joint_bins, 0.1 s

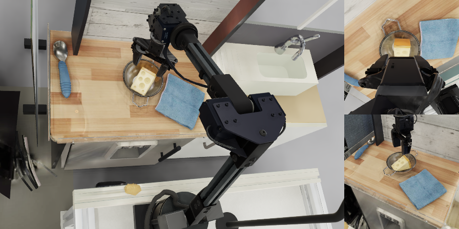R joints 8 17 10 -2 70 39, 320 38 84, -14 -6 -99, -52 -84 12, 50. Camera -5 249 700, 31 -36 -88, -11 -93 34

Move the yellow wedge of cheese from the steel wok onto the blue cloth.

128 129 127 128 128 128 227
